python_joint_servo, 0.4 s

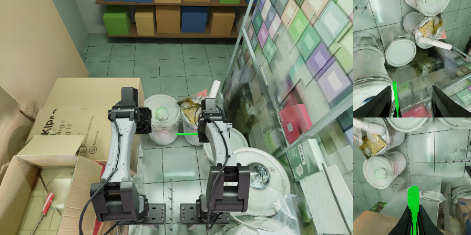R joints 0 84 64 -52 2 91, 318 -142 255, 30 -4 -95, -95 2 -30, 8. L joints 3 80 76 -61 17 -89, 325 102 340, 41 -27 -87, 91 2 42, 45. Camera -94 1 1041, 54 -2 -84, -1 -100 2
right.servo_j([-0.005, 1.473, 1.113, -0.903, 0.038, 1.588])
right.gripper.move(0.008)
left.servo_j([0.049, 1.403, 1.322, -1.061, 0.297, -1.545])
left.gripper.move(0.045)

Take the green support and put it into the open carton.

right.servo_j([0.189, 1.457, 1.196, -0.903, 0.015, 1.758])
right.gripper.move(0.000)
left.servo_j([-0.039, 1.398, 1.224, -0.959, 0.343, -1.617])
